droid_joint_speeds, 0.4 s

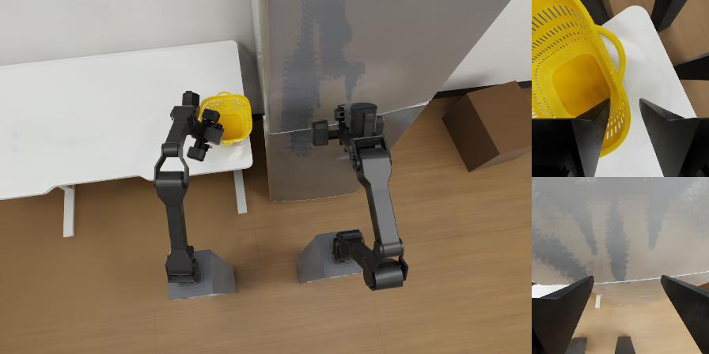R joints -1 66 72 -46 -1 1, 334 -249 381, 77 1 -64, -1 -100 -2, 86. L joints -7 139 107 -53 16 110, 468 144 71, 5 -28 -96, -88 44 -17, 37. Camera -85 14 1224, 32 -4 -95, -13 -99 0

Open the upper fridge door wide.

[0.00, 0.00, 0.00, 0.00, 0.00, 0.00, 0.00, 0.00, -0.02, -0.02, -0.01, 0.00, 0.00, 0.58]
